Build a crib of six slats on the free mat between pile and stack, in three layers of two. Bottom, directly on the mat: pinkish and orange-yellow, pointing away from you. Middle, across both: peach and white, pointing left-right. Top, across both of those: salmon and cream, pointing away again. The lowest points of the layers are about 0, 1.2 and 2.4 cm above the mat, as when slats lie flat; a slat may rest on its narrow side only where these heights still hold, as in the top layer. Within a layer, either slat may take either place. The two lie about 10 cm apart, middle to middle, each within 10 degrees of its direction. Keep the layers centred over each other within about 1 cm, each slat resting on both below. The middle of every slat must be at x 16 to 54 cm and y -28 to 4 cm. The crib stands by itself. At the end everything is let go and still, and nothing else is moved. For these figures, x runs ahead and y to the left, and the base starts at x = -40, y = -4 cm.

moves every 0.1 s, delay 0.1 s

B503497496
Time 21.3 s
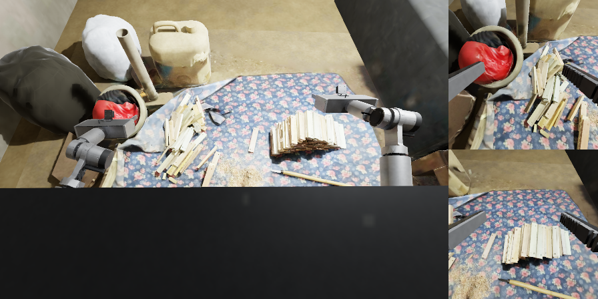C567 R599676377501568573600499500092e603635250 L401689361498567574600500502092e399637232 E500567

R501504498 L498500501 B505494489
R501504498 L498500501 B508491484
R500502498 B509489483
R500502499 B510489480
R501503499 B510489480
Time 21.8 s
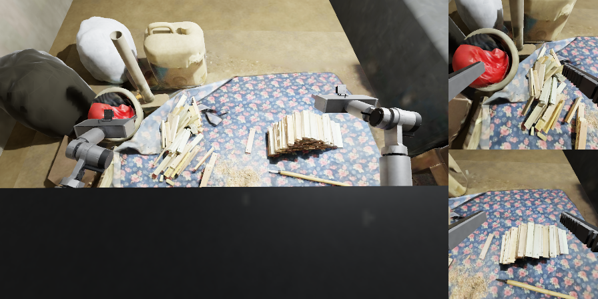C566 R598665379500568573600500500092e602624252 L400678362498567574600500503092e399626233 E500567

R501503498 B510489480
R501502498 B509489480
R501502499 B509489480
R500503499 B509489480
R500503499 B510489480
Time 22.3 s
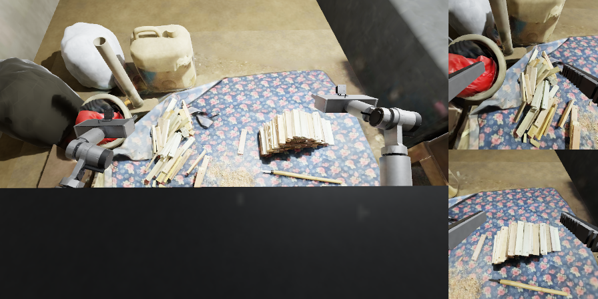C567 R601667380500568573600500500092e605626253 L403681364498567574600500503092e402629235 E500567

R501502498 B510489480
R501502498 B510489480
R500503499 B510489480
R500503499 B509489480
R501502499 B509489480
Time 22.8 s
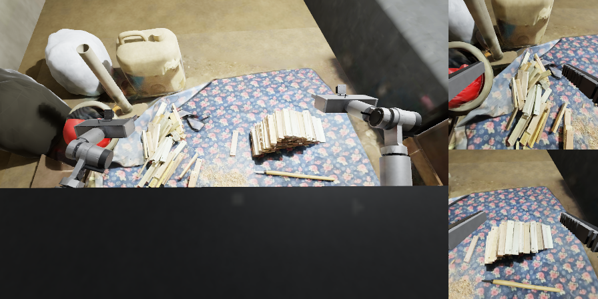C566 R598668380501568574600500499092e601627253 L400682366499567574600500502092e397630237 E500567

R501502498 B509488480
R501503498 B510488480
R500503499 B510489480
R500502499 B510489480
R501502498 B510489480
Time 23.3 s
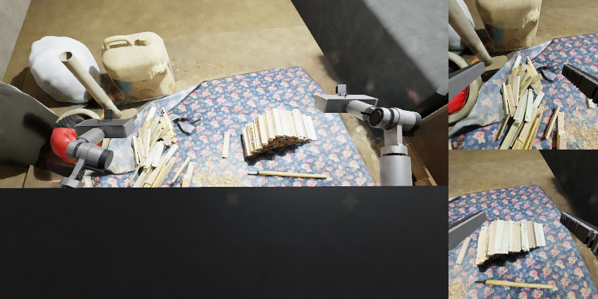C566 R598668382500568574600500501092e602627255 L400681364497567574600500503092e399629235 E500567

R501502498 B510489480
R501503499 B510489480
R501503499 B510489480
R500502498 B510489480
R501502498 B510489480
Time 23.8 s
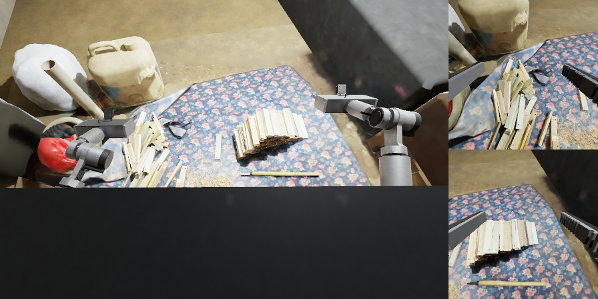C566 R604671379501568574600500499092e607630251 L407685364498567574600500502092e404633235 E500567

R501503499 B510489480
R501503499 B509489480
R500502499 B509489480
R500502498 B509489480
R500503498 B510489480
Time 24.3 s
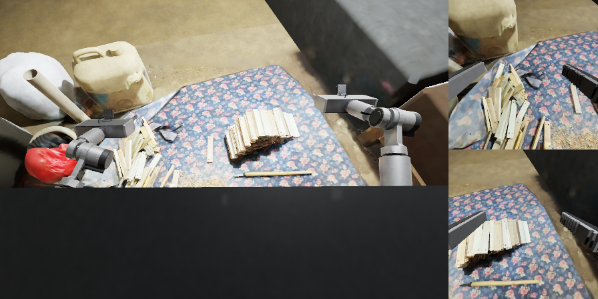C567 R599671381501568574600500499092e603630254 L402685366498567574600500502092e399633237 E500567

R501503499 B510489481
R501502499 B510489481
R501502498 B510489480
R501503498 B510489480
R500503499 B510489480
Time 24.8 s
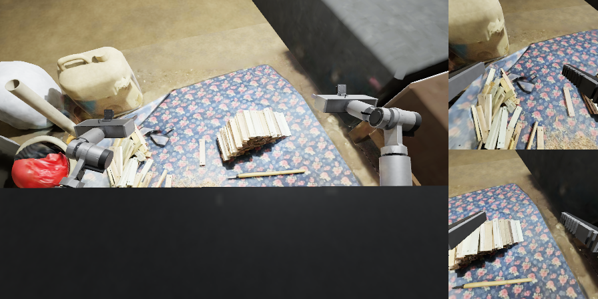C567 R597670379500568574600500500092e601629252 L399683363498567574600500502092e397631235 E500567

R500503499 B510489480
R501502498 B510489480
R501502498 B510489480
R501503499 B510489480
R500503499 B510489480
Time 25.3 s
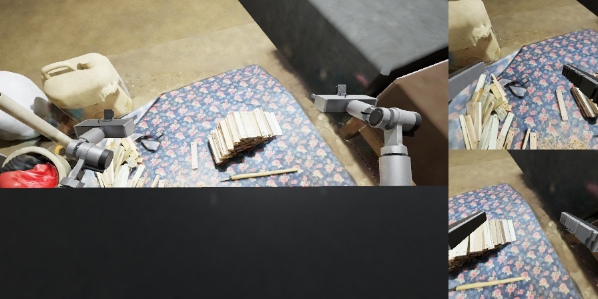C566 R598668381500568574600500500092e602627254 L400682365498567574600500503092e399630236 E500567

R500502499 B510489480
R500502498 B510489480
R501503498 B510489480
R501503499 B509489480
R501503499 B509489480
